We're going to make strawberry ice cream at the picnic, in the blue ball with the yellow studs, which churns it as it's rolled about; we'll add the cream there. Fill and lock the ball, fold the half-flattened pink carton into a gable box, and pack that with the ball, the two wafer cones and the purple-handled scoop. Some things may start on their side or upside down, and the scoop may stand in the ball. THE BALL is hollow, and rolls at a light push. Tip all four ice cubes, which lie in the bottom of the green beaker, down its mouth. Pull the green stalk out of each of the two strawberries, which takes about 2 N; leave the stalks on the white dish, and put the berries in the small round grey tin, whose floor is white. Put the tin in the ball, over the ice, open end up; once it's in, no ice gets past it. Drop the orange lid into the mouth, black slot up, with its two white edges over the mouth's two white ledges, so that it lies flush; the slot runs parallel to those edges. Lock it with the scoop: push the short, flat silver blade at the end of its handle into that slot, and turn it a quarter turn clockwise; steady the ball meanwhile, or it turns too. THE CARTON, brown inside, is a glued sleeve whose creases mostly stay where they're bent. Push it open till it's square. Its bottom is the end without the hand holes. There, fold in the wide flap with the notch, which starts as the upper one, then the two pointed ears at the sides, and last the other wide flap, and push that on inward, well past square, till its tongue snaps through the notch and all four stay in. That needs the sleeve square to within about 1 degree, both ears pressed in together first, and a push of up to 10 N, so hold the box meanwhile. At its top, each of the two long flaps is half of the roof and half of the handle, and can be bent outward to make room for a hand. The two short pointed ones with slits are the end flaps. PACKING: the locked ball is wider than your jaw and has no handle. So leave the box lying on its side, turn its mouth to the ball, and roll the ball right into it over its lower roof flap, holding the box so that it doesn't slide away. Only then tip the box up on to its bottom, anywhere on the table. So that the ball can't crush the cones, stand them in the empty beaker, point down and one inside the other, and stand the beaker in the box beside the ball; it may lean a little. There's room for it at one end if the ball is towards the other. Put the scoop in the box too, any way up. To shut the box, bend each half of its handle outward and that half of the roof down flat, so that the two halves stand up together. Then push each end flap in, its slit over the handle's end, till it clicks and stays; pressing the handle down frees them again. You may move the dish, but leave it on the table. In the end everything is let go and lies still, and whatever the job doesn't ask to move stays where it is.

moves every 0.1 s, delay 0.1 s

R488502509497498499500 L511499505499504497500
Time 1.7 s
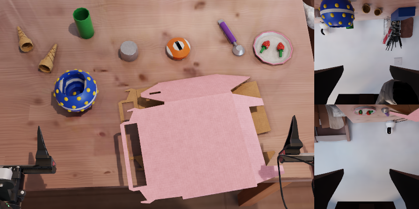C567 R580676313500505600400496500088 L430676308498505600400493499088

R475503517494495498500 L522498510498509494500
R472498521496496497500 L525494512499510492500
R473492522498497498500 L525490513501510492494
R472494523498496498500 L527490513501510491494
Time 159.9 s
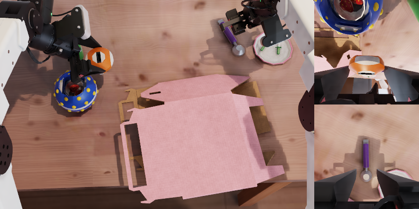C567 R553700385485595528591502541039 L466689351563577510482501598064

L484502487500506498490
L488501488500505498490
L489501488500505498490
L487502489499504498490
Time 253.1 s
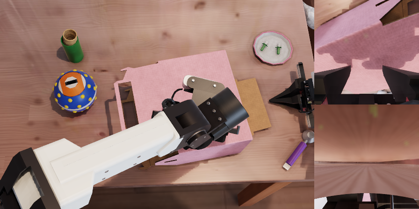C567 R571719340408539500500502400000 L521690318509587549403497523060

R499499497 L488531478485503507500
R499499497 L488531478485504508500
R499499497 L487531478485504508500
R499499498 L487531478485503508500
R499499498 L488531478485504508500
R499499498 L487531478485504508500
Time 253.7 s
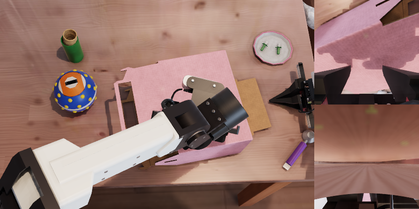C567 R571719340408539500500501400000 L521690318509587549403497523060

L487531478485503508500
L488531478485504508500
L488531478485504508500
L487531478485504508500
L488531478485504508500
L488531478485503508500
L487531478485503508500
R496501500 L487531480485503508500
R491503500 L487531481485504508500
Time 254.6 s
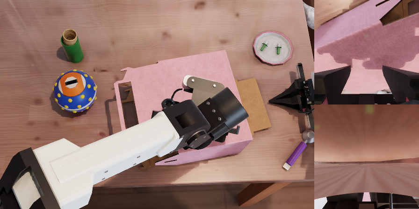C567 R571719339408539500500499400000 L521690318509587549403497523060

R488503500 L487531483485504508500
R488501501 L486531485486503508500
R490496501 L486531484486503508500
R490493502 L486531484487503508500
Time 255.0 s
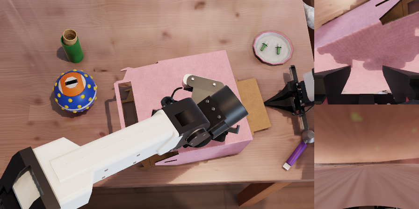C567 R567719338408540498501498400000 L521690318509588547403498524060

R492490502 L486531484487503508500
R492487502 L486531484487503508500
R489484501 L486531484487503508500
R486483501501500501500 L486530484487503508500
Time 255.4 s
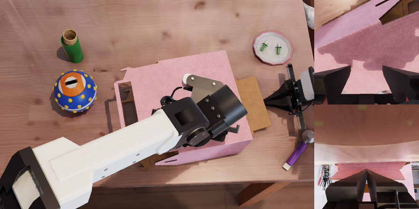C567 R564716337409541498501498400000 L521690318510588547403498524060

R482484501501497499500 L486531484488502508500
R480484500502496499500 L486531484488502508500
R487490500501497499500 L486530484488502508500
R488492500501497499514 L486530484488502508500
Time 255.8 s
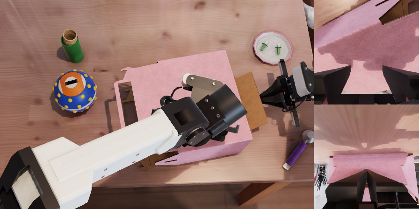C567 R558711336410543495505500400000 L521690318510588547403498524060

R486492499500496499509 L486530484488502508500
R484491499501495498506 L486531484488502509500
R490493499500497499500 L486531484488502509500
R492495500500497500521 L486530484488502508500
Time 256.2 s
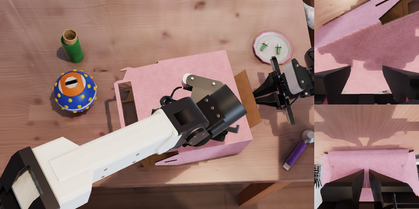C567 R554709336412546490511500401008 L521690318510588547403498524060

R490495499500497500521 L486530484488502508500
R488495498500497500513 L486530484488502508500
R490496498499497500500 L486530484488502508500
R491496499499497500500 L486530484488503508500
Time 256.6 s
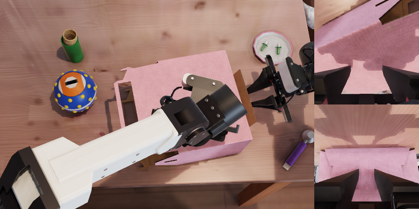C567 R552708335413547488514500401029 L521690318510588547403498524060

R490496498 L486530484488502508500
R491496498499499501500 L486531484487502509500
R494497500 L486531484487502509500
R496497501 L486530483488502508500
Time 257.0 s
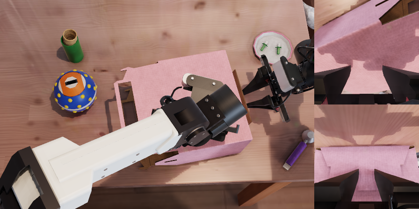C567 R549707334414549484517499402029 L521690318510588547403498524060

R497497501 L486530484488502508500
R497497501 L486531484488502508500
R497497501 L486531484488502508500
R497497501 L486530484488502508500
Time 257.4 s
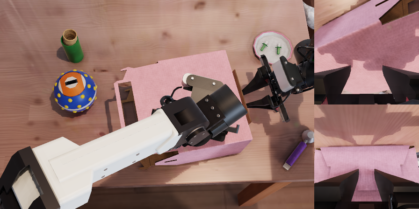C567 R549707334414549484517499402029 L521690318510588547403498524060

R497497501 L486530484488502508500
R497497501 L486531484488502509500
R497498501 L486531484488502509500
R498498501 L486530484488502508500
R498498501 L486530484488502508500
R498498501 L486530484488502508500
R498498502 L486531484488502508500
R498498502 L486531484488502508500
R498498501 L486530484488502508500
R498498501 L486530484487502509500
R498498502 L486531484487502509500
R498498502 L486531484488502508500
R498498501 L486531483488502508500
R498498502 L486531484488502508500
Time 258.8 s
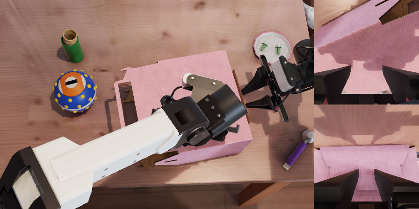C567 R549707334414549484518499402029 L521690318510588547403498524060

R498498502 L486530484488502508500
R498498502 L486530484488502508500
R498498501 L486531484488502508500
R498498501 L486531484488502508500
R499498502 L486530484488502508500
R499498502 L486530486487502508500
R498498501 L486531487487502509500
R498499501 L486531487488502509500
R499499501 L486530486488502508500
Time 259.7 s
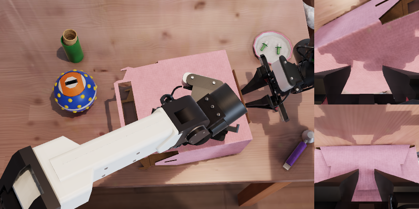C567 R549707334414549484518499402029 L521690318510588546403498524060

R499499501 L486531486488502508500
R499499501 L486531486488502508500
R499499501 L486531486488502508500
R499499501 L486531486489502508500
R499499501 L486530486489502508500
R499499501 L486530486488502508500
L486531486488502508500
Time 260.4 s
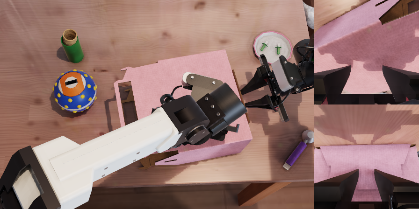C567 R549707334414548484517499402029 L521690318510588546403498524060

L486531486488502508500
L486530486488502508500
L486530486488502508500
L486531488488502508500
L485531489488502508500
L485531488489502508500
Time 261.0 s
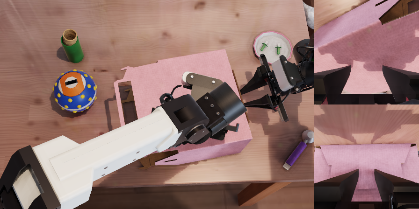C567 R548706335413548485517499401029 L521690318510588546403498524060

L486531487489502509500
L486530486488502509500
L486531485488502509500
L486531484488502508500
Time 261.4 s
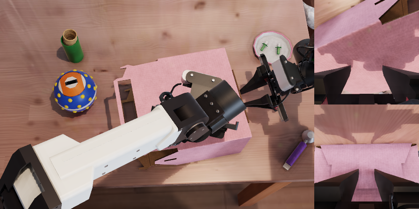C567 R548706335413547485517499401029 L520690319510588546403498524060

L486531484488502508500
L486531484488502508500
L486531484488502508500
R495501499 L487531481488502508500
R490501498 L487530478488502508500
R486500497500499500500 L489530478488503508500
R485499497500499501500 L491530479487503507500
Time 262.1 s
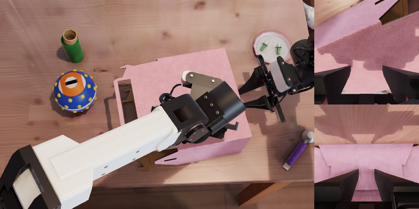C567 R546707334413547485517500402029 L520690319510588547403498524060

R490499498 L490530479487503507500
R489499497499499502500 L492529480487503506500
R486499497 L493529480487503505500
R485498496499498502500 L494529480487503505500
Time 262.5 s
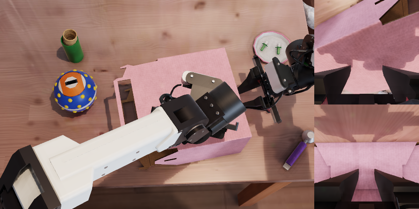C567 R544707334413547485517500401029 L520690319510588547403498524060

R488498497 L494529480487503505500
R490498497 L495529480487503505500
R491498497498500502500 L496528480487504504500
R488498496498500503500 L497528480487504504500
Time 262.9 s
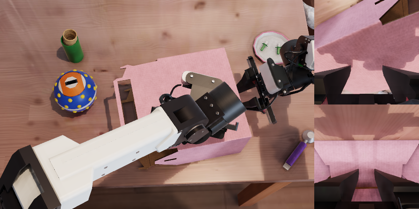C567 R541707333413546483519500402029 L520690319510587547403498524060

R488497496499499503500 L498528480487504504500
R492497497 L497528480487504504500
R496498498 L497528480487504504500
R498499498 L497528480487504504500
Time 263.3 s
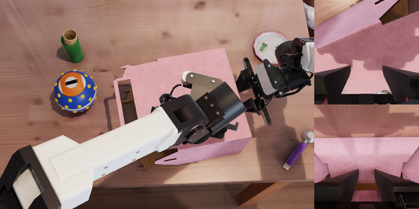C567 R539707332412544483519499402029 L520690319510588547403498524060

R498498498 L497528480487504504500
R498498499 L497528480487504504500
R498499499 L497528480487504504500
R498499498 L498528480487504504500
R498499498 L497528480487504504500
R498499498 L497528480488504503500
R498499499 L497528480487504503500
R498499498 L497528480487504504500
R498499498 L497528480487504504500
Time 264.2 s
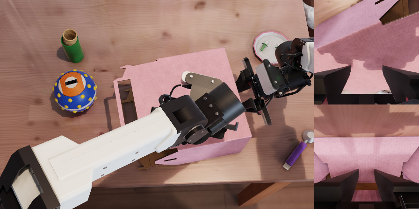C567 R538707332412544483519499402029 L520690319510587548403498524060

R498499499 L497528480487504504500
R498499499 L497528480487504504500
R498499499 L497528480487504504500
R498499499 L497528480487504504500
R498500499 L497528480487504504500
R498500499 L497528480487504504500
R498499499 L497528480487504504500
R498500499 L497528480487504504500
R498500499 L497528480487504504500
R498500499 L497528480487504504500
R498500499 L497528480487504504500
R498499499 L497528480487504504500
R498500499 L497528480487504504500
R499500499 L497528480487504504500
L497528480487504504500
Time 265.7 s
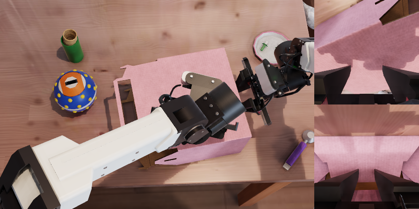C567 R538706332412544482519500402029 L520690319510587548403498524060

R514499502 L498517485490503503500
R529499504 L499507489493503501500
R536501504 L499502492494502500500
R525486507499504496500 L497495493499502498495
R511470510499507493500 L495487494503502496495
